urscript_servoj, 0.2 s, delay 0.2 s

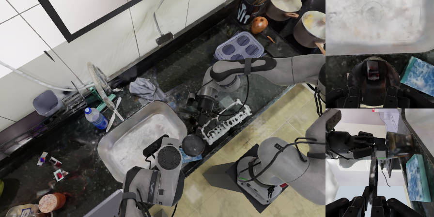R joints 99 -69 -122 -129 1 98 -39, 299 -196 124, -56 82 -3, 2 -3 -100, 10. L joints -26 -2 -22 -153 -2 152 -47, 275 2 98, -1 -1 -100, -2 -100 1, 36. Camera 254 44 1027, 25 -19 -95, -61 -80 0
servoj([1.7326, -1.2100, -2.1344, -2.2432, 0.0178, 1.7062, -0.6730]) # right
rq_move(227) # right
servoj([-0.4603, -0.0311, -0.3847, -2.6785, -0.0330, 2.6459, -0.8121]) # left
rq_move(152) # left

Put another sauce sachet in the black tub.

rq_move(255) # right
servoj([-0.4039, -0.1951, -0.2999, -2.7486, -0.0924, 2.5673, -0.5997]) # left
rq_move(137) # left
